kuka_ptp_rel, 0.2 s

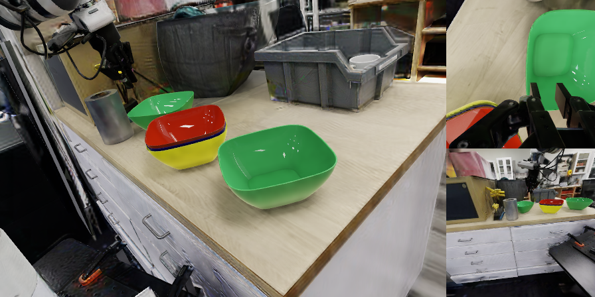R joints -16 -9 39 -134 4 144 94, 518 216 197, 27 7 -96, 93 24 28, 24. Camera -14 -418 356, 72 51 -48, 47 -86 -20

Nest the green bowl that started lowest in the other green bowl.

PTP_REL {A1 -0.64, A2 2.71, A3 0.54, A4 -1.33, A5 -2.87, A6 3.38, A7 1.86}
GRIP(24.2)
